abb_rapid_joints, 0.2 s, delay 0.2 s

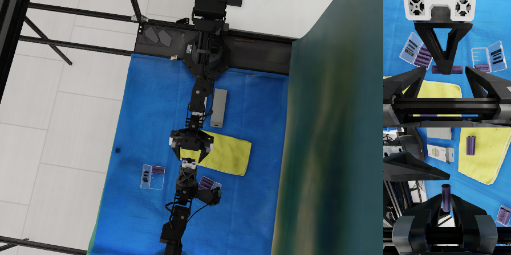R joints -1 -7 35 7 12 83, 3 -18 192, 0 77 -64, 0 -64 -77, 12. L joints 1 -4 28 -3 16 2, 0 -2 192, 0 -76 -65, -100 -1 1, 65. Camera 25 -94 1302, -3 18 -98, 99 16 0
T_ROB_R: MoveAbsJ [-1.0,-7.3,34.9,7.4,11.8,83.0], vmax, fine, tool0;
T_ROB_R: g_MoveTo 12.4;
T_ROB_L: MoveAbsJ [0.7,-4.3,27.8,-3.3,16.3,2.1], vmax, fine, tool0;
T_ROB_L: g_MoveTo 65.1;

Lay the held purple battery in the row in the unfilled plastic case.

T_ROB_R: MoveAbsJ [3.7,-8.7,39.4,6.5,17.7,88.3], vmax, fine, tool0;
T_ROB_R: g_MoveTo 6.3;
T_ROB_L: MoveAbsJ [2.4,-7.0,33.6,-5.2,22.0,3.9], vmax, fine, tool0;
T_ROB_L: g_MoveTo 66.7;
